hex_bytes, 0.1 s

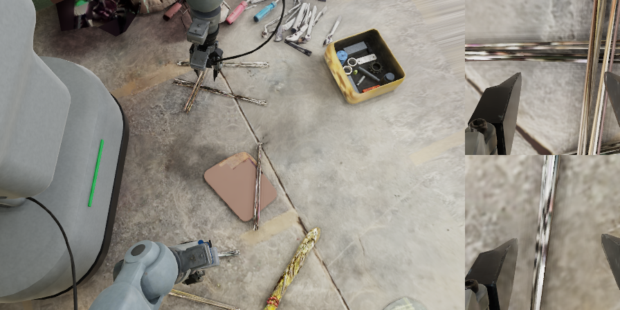R -82 925 10, 21 98 6, 26 0 -96, 51. L -79 920 549, -5 98 -20, -97 0 26, 49. Camera 979, 0 95 31, 100 0 0

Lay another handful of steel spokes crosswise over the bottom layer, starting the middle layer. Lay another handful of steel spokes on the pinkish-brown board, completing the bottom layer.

7D07EB8087EF80983B7D27C5836810800800800819
